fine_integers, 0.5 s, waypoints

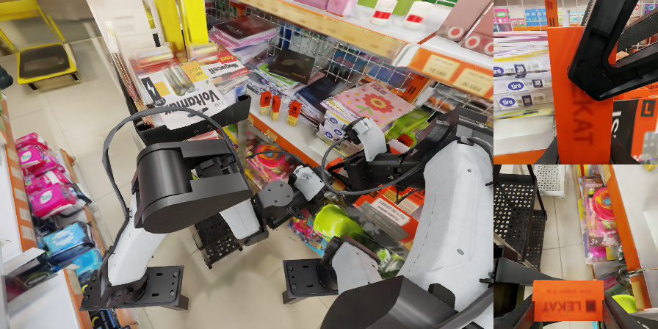R 188 -246 189, 61 35 -71, 50 -86 1, 38. L 198 -244 128, 49 -87 9, -87 -50 -2, 21. Camera -83 -7 546, 62 -6 -78, -5 -100 3
18824,-24575,18926,-26416,-7187,-10960,3815,19834,-24384,12846,14928,-8881,16485,2059

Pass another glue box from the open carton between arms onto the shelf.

18715,-24459,19018,-26356,-7292,-10925,3301,19817,-24391,12847,14942,-8879,16501,6070
